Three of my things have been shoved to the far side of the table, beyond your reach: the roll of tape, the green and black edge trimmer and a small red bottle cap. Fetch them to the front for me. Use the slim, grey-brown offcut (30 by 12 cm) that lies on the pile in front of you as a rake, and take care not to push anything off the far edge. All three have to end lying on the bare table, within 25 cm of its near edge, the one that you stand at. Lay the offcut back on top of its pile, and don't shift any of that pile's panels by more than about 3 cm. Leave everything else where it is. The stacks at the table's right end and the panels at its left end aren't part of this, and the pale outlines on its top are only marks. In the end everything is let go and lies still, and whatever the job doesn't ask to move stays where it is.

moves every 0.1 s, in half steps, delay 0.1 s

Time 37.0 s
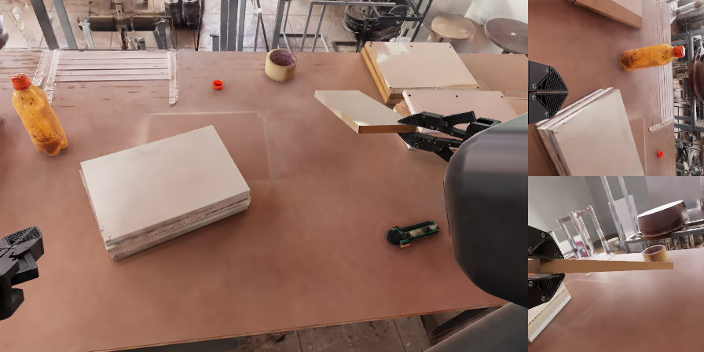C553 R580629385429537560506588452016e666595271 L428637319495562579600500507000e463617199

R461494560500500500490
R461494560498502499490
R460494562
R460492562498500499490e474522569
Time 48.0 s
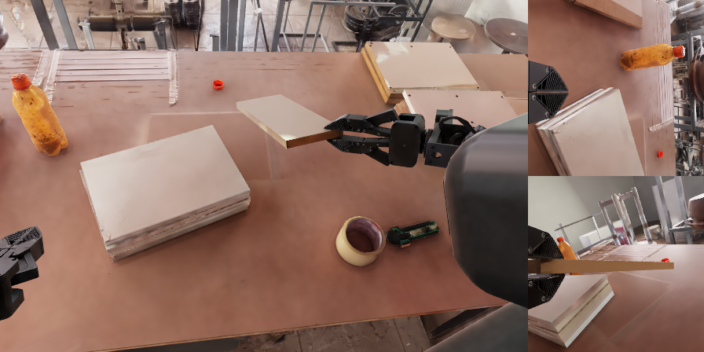C553 R543631380416537540517587455016e653610288 L428637319495562579600500507000e463617199

R460498566498496499490
R461496565500496500490
R461496565500496500490
R459498564498496499490
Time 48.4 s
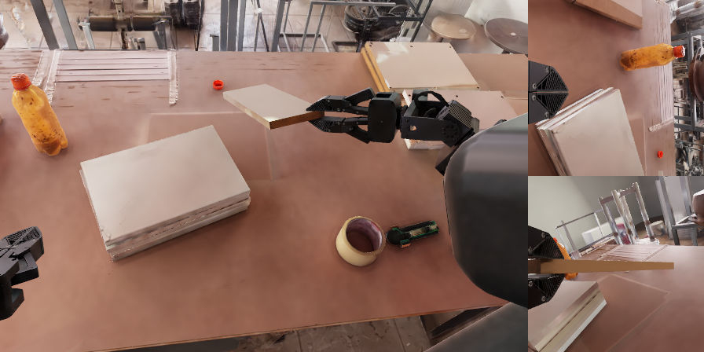C553 R536632392415539537520587454016e645612302 L428637319495562579600500507000e463617199

R459496564
R459494564498496499490
R459496564
R460496566498498499490
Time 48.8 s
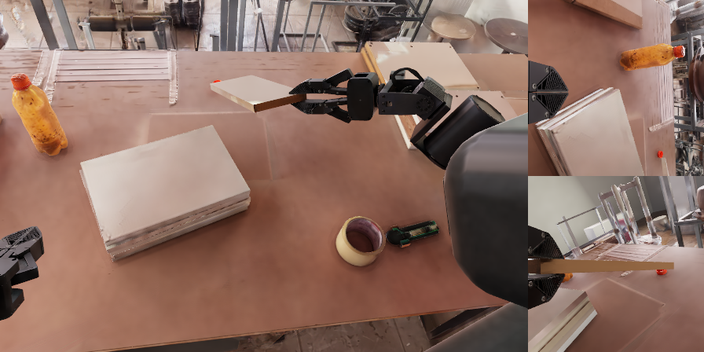C553 R528632405415540534522585453016e634612315 L428637319495562579600500507000e463617199

R462496567496498499490
R462494567496498500490
R466492562
R477494538498498499490
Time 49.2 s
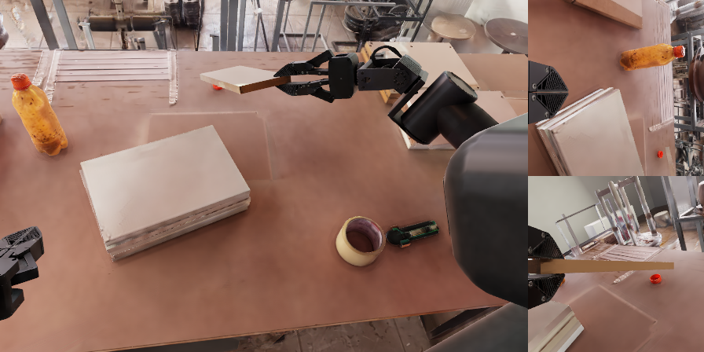C553 R521633418415542531523584451016e623609325 L428637319495562579600500507000e463617199

R484496532
R483496534
R484494532498500499490
R489494519
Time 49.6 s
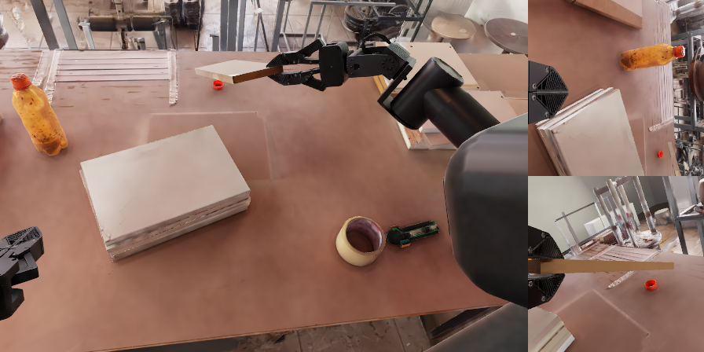C553 R518633424415543530525583450016e616606331 L428637319495562579600500507000e463617199

R493496514
R493500514497500501490
R492498516
R493496514
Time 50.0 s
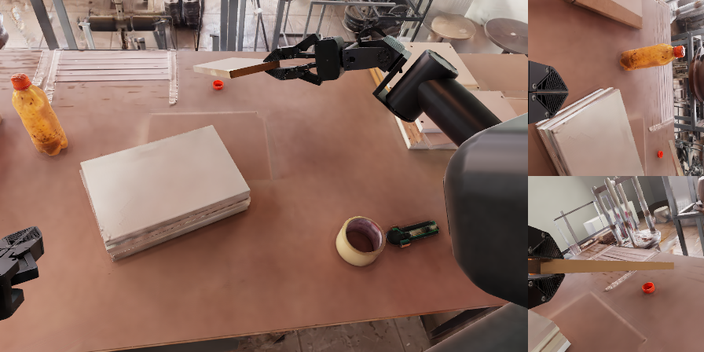C553 R516633427415544529525582449016e613603334 L428637319495562579600500507000e463617199

R493496512
R493498512
R491498512498500499490
R495498509
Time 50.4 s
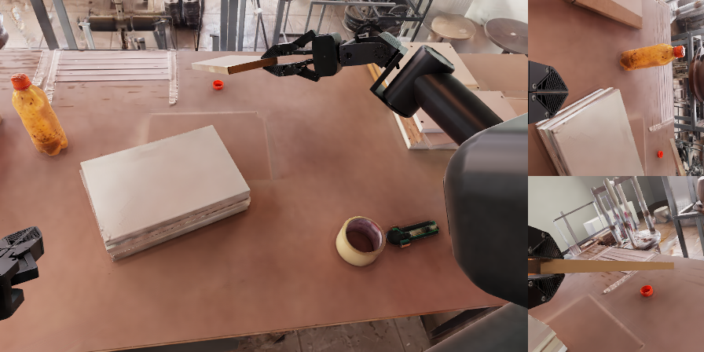C553 R515633429415544529525582448016e610601336 L428637319495562579600500507000e463617199

R496498505
hold
hold
hold
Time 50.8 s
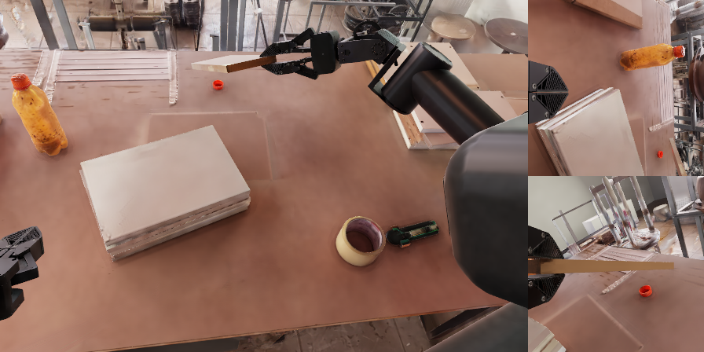C553 R515633430415545529525582448016e609600337 L428637319495562579600500507000e463617199

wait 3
R501522498
R501544498
R505560491
R507556488
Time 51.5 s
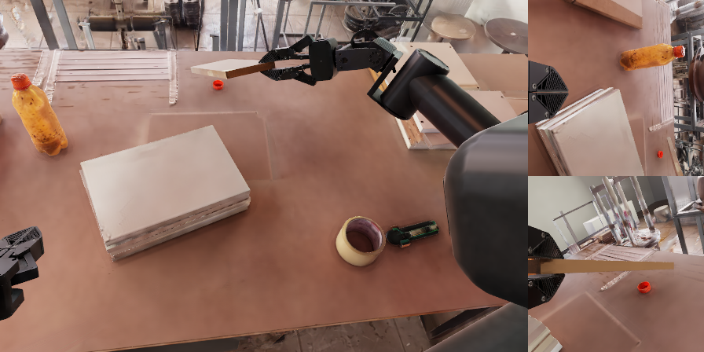C553 R515639429415544529525582449016e609602336 L428637319495562579600500507000e463617199

R516540470
R526526454
R537516441498496499490
R543516435
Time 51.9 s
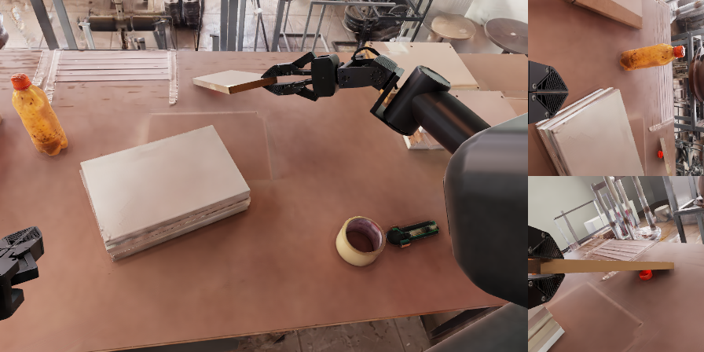C553 R518643422414543528525582449016e615607330 L428637319495562579600500507000e463617199

R543514437
R541516434499498497490
R543516431
R544514433499498497490
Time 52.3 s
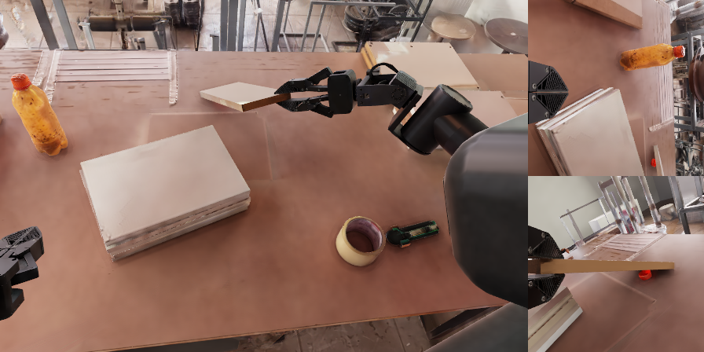C553 R526643409414543527525583449016e627611320 L428637319495562579600500507000e463617199

R544514433
R542514432
R540514432
R538514431
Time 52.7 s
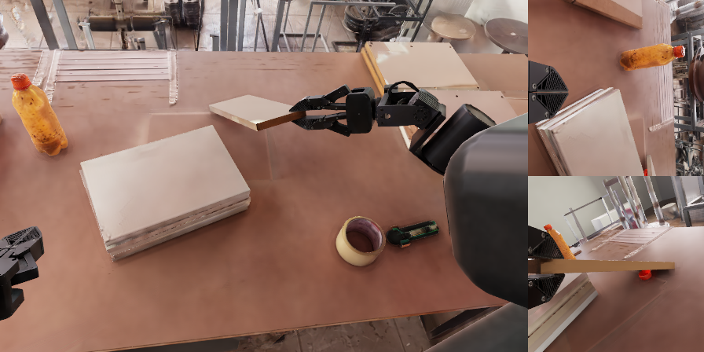C553 R533643396414543527525583450016e638613310 L428637319495562579600500507000e463617199

R539514429
R539512429e541502434
R537512428e536500430
R535512430497504497490
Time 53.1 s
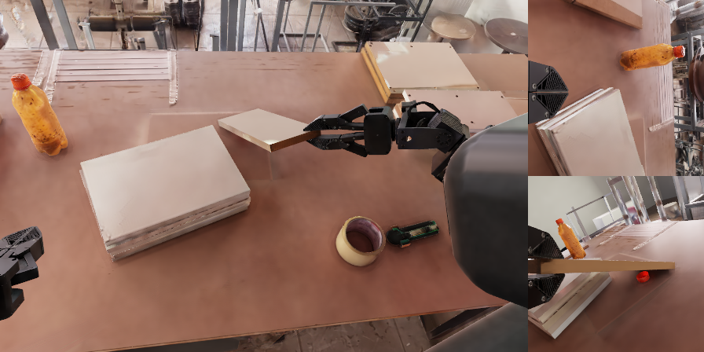C553 R540643383414543527525583450016e647613297 L428637319495562579600500507000e463617199

R533512429
R530512426497504497490
R530512424497504497490
R530512424496504499490
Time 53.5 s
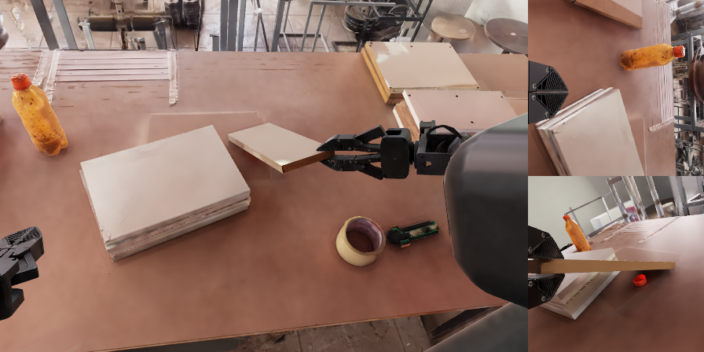C553 R545643369415543529524583449016e653611283 L428637319495562579600500507000e463617199

R528512425497506497490
R524510424497506497490
R522510423494506498490
R521510425494508498490
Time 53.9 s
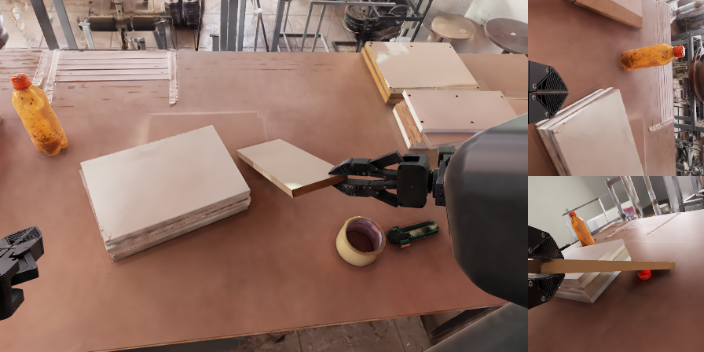C553 R549642355416543532522582448016e656607267 L428637319495562579600500507000e463617199

R520508422495508496490
R517508421495508496490
R515510420495508496490
R513508419494510498490
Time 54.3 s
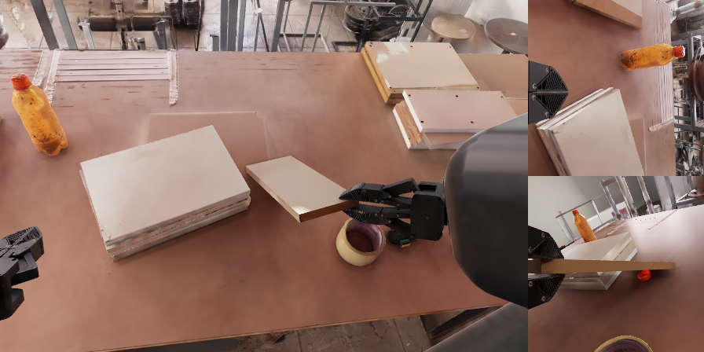C553 R552642341418544537519582446016e656600250 L428637319495562579600500507000e463617199

R513508419494510498490
R511508419494508498490
R507506417492508497490
R507506417492508497490
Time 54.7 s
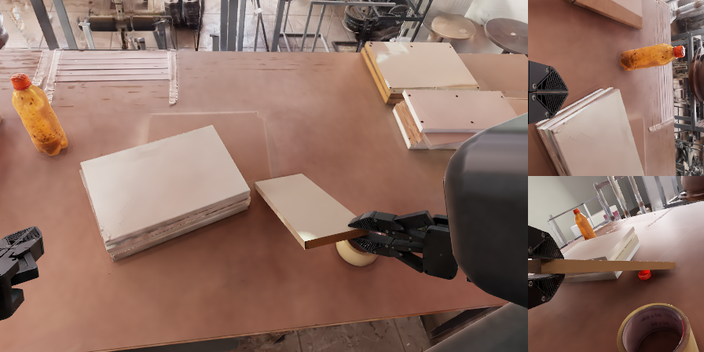C553 R553641329421544542516582444016e654591235 L428637319495562579600500507000e463617199

R507506417492508499490
R507508417492508499490e498408454
R507506417492506497490e504404467
R505504423492504497490
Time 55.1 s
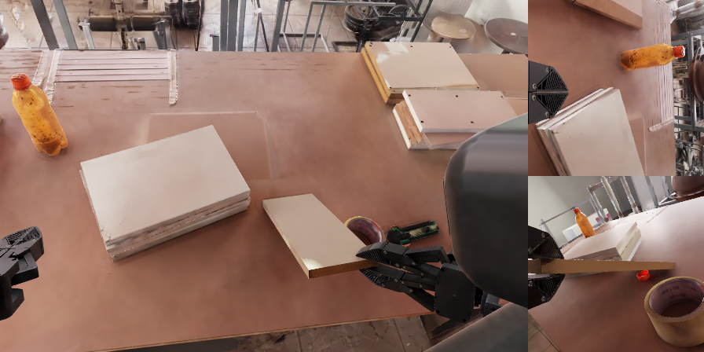C553 R555641313424545546513581442016e651575222 L428637319495562579600500507000e463617199

R503504433492504497490
R502486465498502499490e512444502
R501468492502500501490e527456519
R494440511508498501490
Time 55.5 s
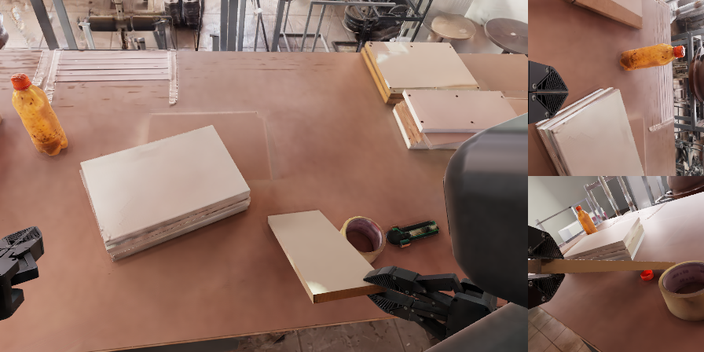C553 R555638306425545548512580442016e651563219 L428637319495562579600500507000e463617199

R492422521512500502490
R496450516508500501490
R499486502e509488510
R501504496e509494510
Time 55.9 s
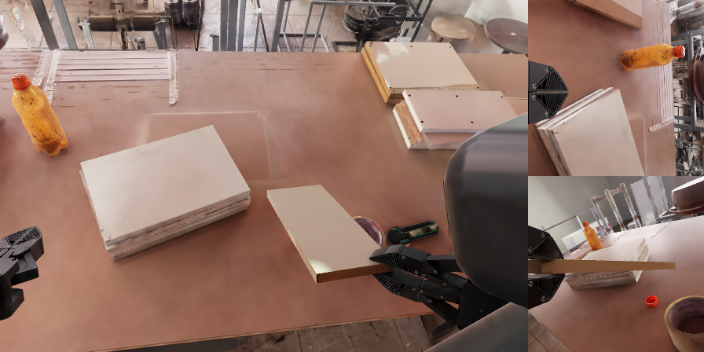C553 R555628309425542551511584446016e652558221 L428637319495562579600500507000e463617199

R498498495
R497498497
R497498497
hold
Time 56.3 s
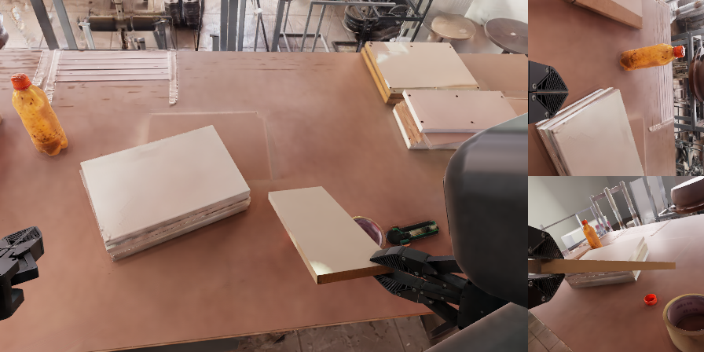C553 R554628309424542550511584446016e653558221 L428637319495562579600500507000e463617199

hold
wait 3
R479512518511502504490
R455522535521502506490
R453518540521504508490
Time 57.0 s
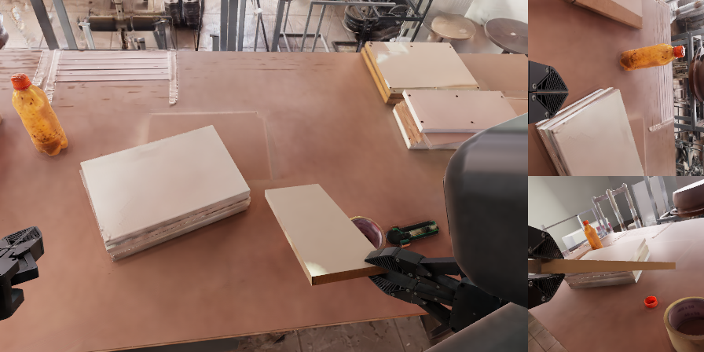C553 R550631311424538553510587452016e652566221 L428637319495562579600500507000e463617199

R452516542521504508490e487602519
R449522545523502506490e488606532
R442522542523500506490
R443522545521502506490
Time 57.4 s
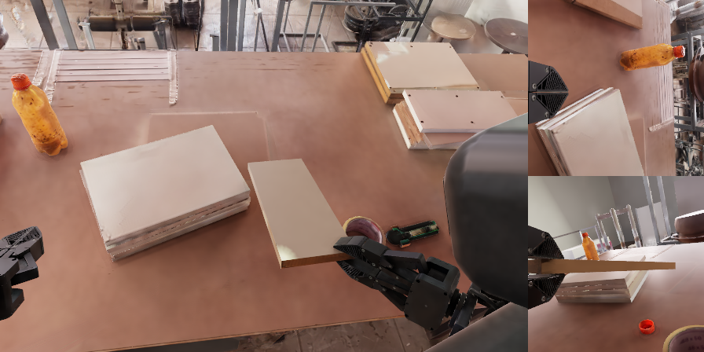C553 R540635319424527559507594466016e647587225 L428637319495562579600500507000e463617199

R444522548519502505490e470594542
R445522546519502505490e478588554
R440520542519500505490
R437520538516500504490
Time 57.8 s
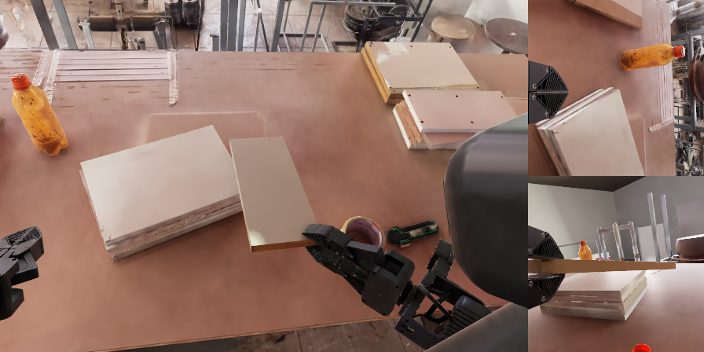C553 R529641327424517563504598479016e640604232 L428637319495562579600500507000e463617199

R440518542514502503490
R439518539513502505490e465564560
R437518538511502504490e469560567
R432516533512500502490
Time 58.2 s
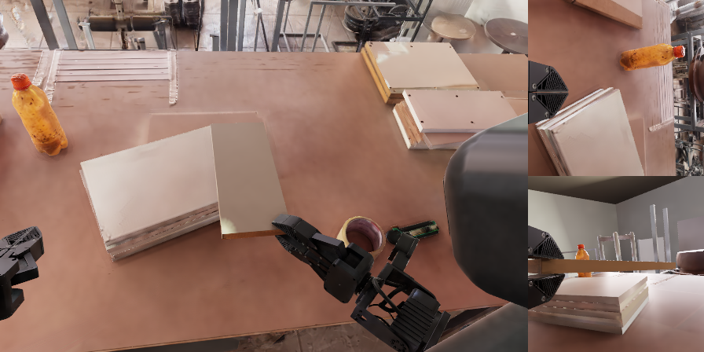C553 R518646335425511565503599487016e630616240 L428637319495562579600500507000e463617199

R431514530512500502490
R432516533509502503490e450544554
R435516531508502503490e456540562
R429512529510500502490
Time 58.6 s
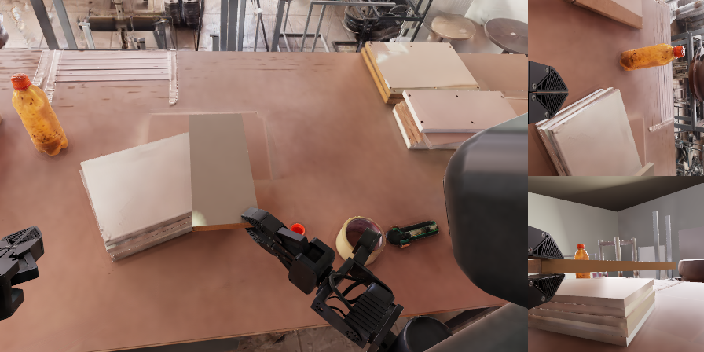C553 R505651340425506566501600493016e620624249 L428637319495562579600500507000e463617199

R429512529510500502490
R436512530508500503490
R460506521e475518550
R468508516504502501490e484514554
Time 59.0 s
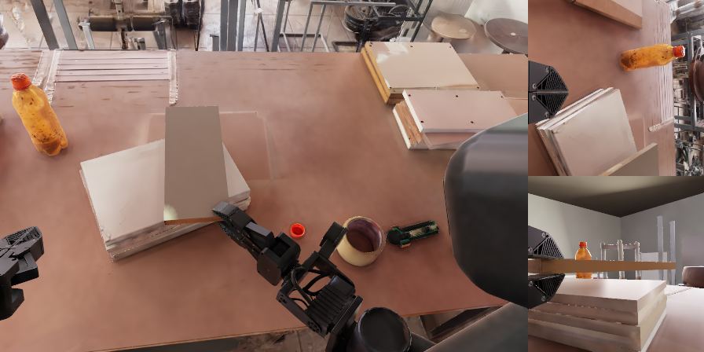C553 R494654345425502567500600496016e611629257 L428637319495562579600500507000e463617199

R465514513507500498490
R462512511506498500490
R478504513
R490508509e497506537
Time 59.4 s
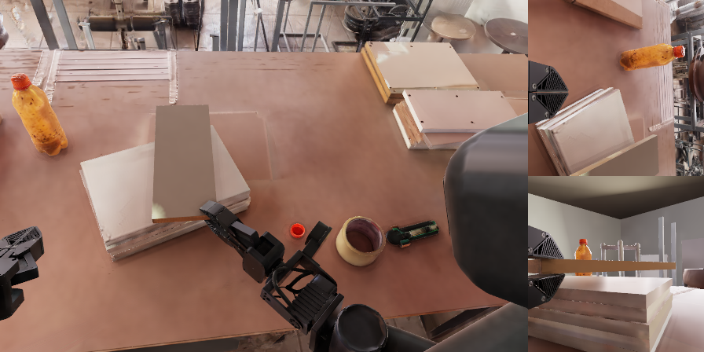C553 R488657347425501566500600499016e608631265 L428637319495562579600500507000e463617199

R496514505e504506542
R493512502
R493506502
R497508503
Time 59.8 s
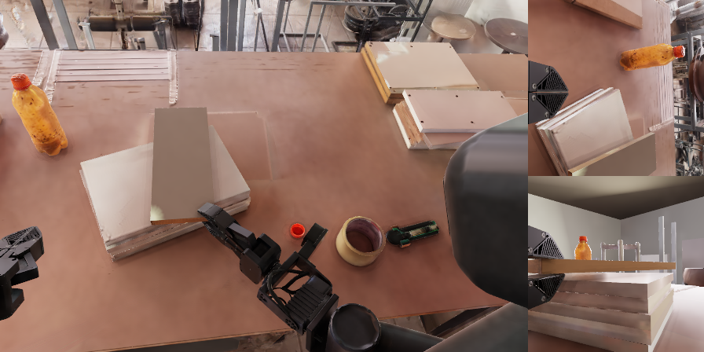C553 R488660347425501566500600499016e608632270 L428637319495562579600500507000e463617199

R497508503e500502530
R496506505e501502537
R495508502
R496506500
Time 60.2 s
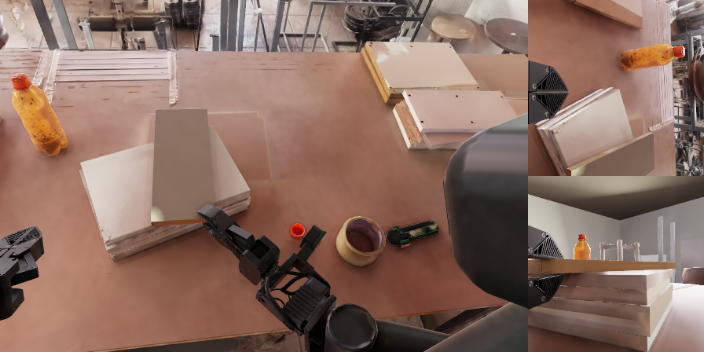C553 R488662347425500566500600499016e608632273 L428637319495562579600500507000e463617199

hold
hold
hold
R499502502500502500525
R499502502500502500525
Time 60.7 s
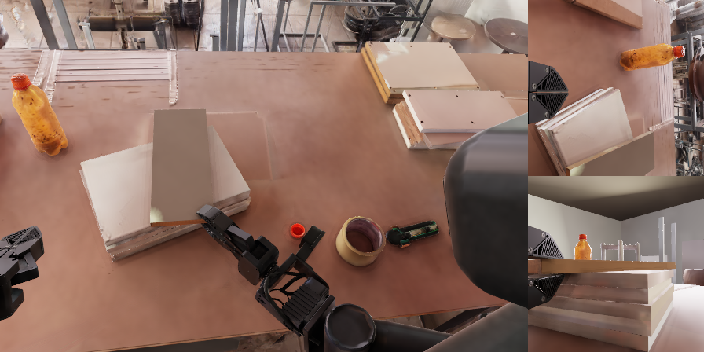C553 R487662347425500567499600500018e607632273 L428637319495562579600500507000e463617199

R500502500501500498521
R502504501501500498508
R502504501
hold
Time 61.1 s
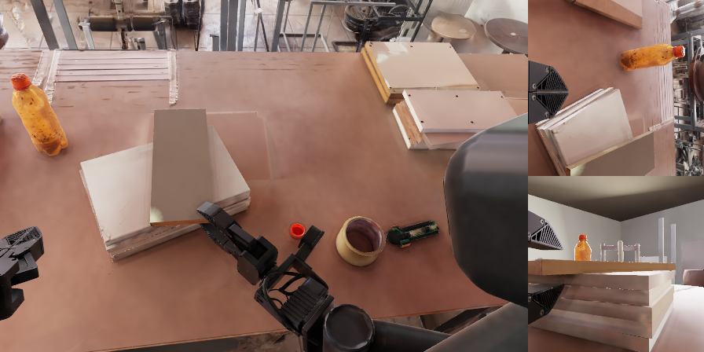C553 R487662347425500567500600500039e607632273 L428637319495562579600500507000e463617199

hold
hold
R529500496500500500508
R559500490500500500508
R566506488498500499506
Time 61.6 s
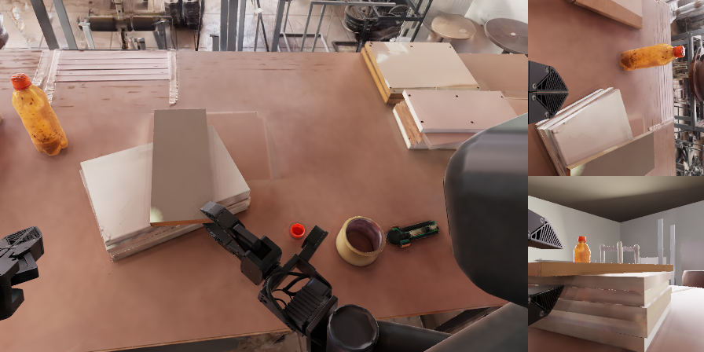C553 R493662347426499567500600501045e611631273 L428637319495562579600500507000e463617199

R553492490498500499515
R545476493500500500514
R534456500500500500533e548488509
R524442505501500498527e543488512
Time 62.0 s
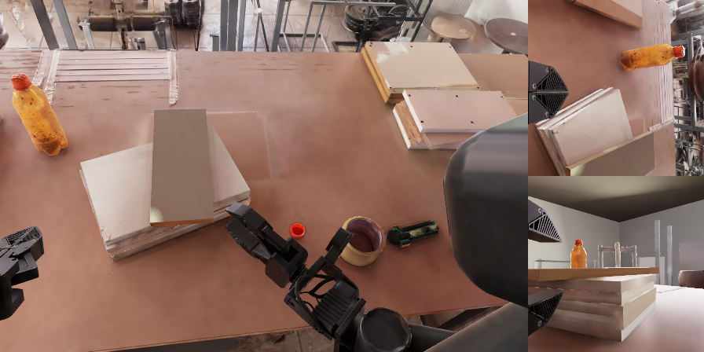C553 R502658346426501567500600499065e621629272 L428637319495562579600500507000e463617199

R514432503502498501538
R514436503499500502526
R510466502500500500516
R504488500502500501506
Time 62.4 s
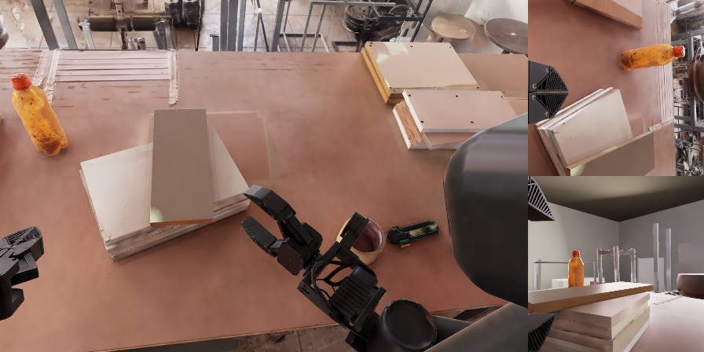C553 R504646347426500567500600500103e627628273 L428637319495562579600500507000e463617199

hold
hold
hold
L500500500500498500540
L500500500500498500540
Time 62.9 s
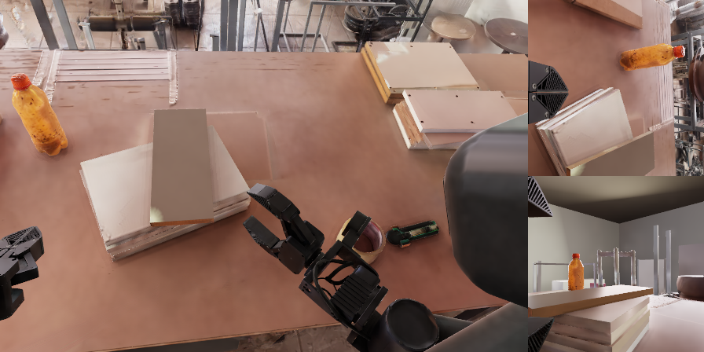C553 R504646347426500567500600500103e627627273 L428638319494562578600500507007e463617199

L502498501500500500540
L502498501500500500540
L502500501500500500540
L500500500500500500540
